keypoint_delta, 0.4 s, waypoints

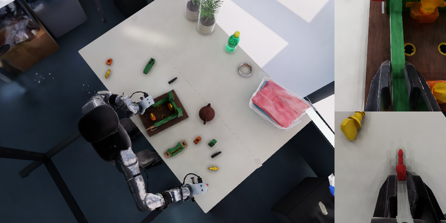R 165 1237 -70, 67 73 13, 21 -3 -98, 12. L -85 1222 359, 64 70 33, 46 0 -89, 14. Camera 1257, -1 97 26, 100 1 0

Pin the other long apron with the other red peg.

R485476530506470545514466575 L500500499494500514507500489
